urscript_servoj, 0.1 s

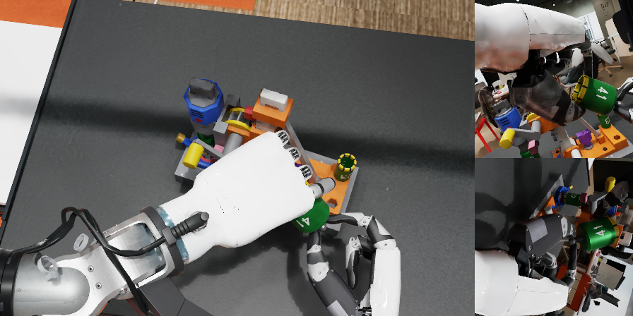R joints -9 -42 57 14 11 -40 -57, 298 -93 154, 64 77 2, 74 -62 25, 11, tips 10 90 180, 0 116 179, -11 82 116, -28 85 117, -46 87 119. L joints -60 50 -75 -31 39 32 -8, 310 -65 186, 40 -37 -84, -42 74 -52, 39, tips 6 -73 186, -4 -131 182, -16 -84 118, -33 -83 117, -51 -87 118. Camera 93 -33 765, 40 6 -91, 14 -99 0
servoj([-0.1495, -0.7284, 0.9964, 0.2406, 0.2001, -0.6943, -0.9902]) # right
rq_move(227) # right
set_thumb([0.010, 0.090, 0.180]) # right
set_index([0.000, 0.116, 0.179]) # right
set_middle([-0.011, 0.082, 0.116]) # right
set_ring([-0.028, 0.085, 0.117]) # right
set_little([-0.046, 0.087, 0.119]) # right
servoj([-1.0549, 0.8734, -1.3036, -0.5435, 0.6825, 0.5529, -0.1396]) # left
rq_move(153) # left
set_thumb([0.006, -0.073, 0.186]) # left
set_index([-0.004, -0.131, 0.182]) # left
set_middle([-0.016, -0.084, 0.118]) # left
set_ring([-0.033, -0.083, 0.117]) # left
set_little([-0.051, -0.087, 0.118]) # left

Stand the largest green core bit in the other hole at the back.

servoj([-0.1495, -0.7285, 0.9964, 0.2397, 0.2001, -0.6928, -0.9902]) # right
rq_move(209) # right
set_thumb([0.010, 0.090, 0.181]) # right
rq_move(255) # left
